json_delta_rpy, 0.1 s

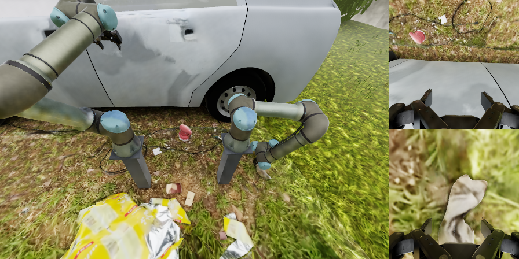R 98 -667 30, 0 1 -100, 4 -100 -1, 88. L 377 376 900, 45 0 -89, 0 100 0, 88. Camera -562 -7 1248, 67 -7 -74, -7 -100 3

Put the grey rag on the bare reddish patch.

{"right": {"position": {"x": -0.1, "y": -0.5, "z": -2.4}}}
